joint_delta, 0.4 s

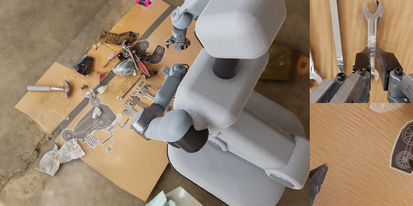R joints 16 26 -102 104 -7 -16 -40, 287 -330 133, 0 0 -100, 87 50 -1, 101. L joints 37 -88 63 -74 -115 4 -65, 172 -159 9, -1 -12 -99, 0 -99 12, 10. Camera 16 368 1450, 15 -24 -96, -85 -53 0

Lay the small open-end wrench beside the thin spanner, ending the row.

R500500500500500500500501 L501500502502502501503490
